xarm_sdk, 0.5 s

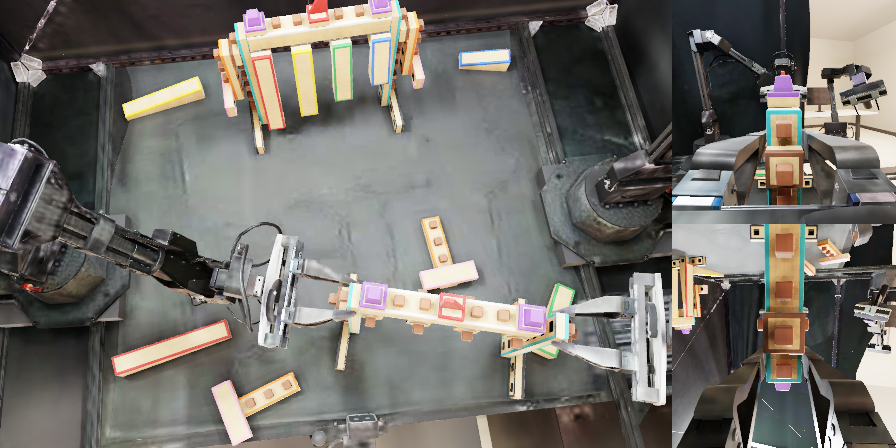R -216 -257 241, 25 93 -28, -97 26 0, 31. L -145 3 230, -26 -92 29, -96 26 -1, 31. Camera -273 25 910, 32 -2 -95, -11 -99 -1
right.set_servo_cartesian([-216.3, -257.5, 241.4, -179.0, 73.7, -104.2])
right.set_gripper_position(416)
left.set_servo_cartesian([-145.5, 2.7, 229.7, -2.8, -73.1, 77.4])
left.set_gripper_position(415)

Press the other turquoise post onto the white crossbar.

right.set_servo_cartesian([-213.6, -254.0, 240.4, -178.9, 73.8, -104.1])
right.set_gripper_position(0)
left.set_servo_cartesian([-144.8, 1.4, 225.9, -2.7, -74.2, 77.3])
left.set_gripper_position(0)
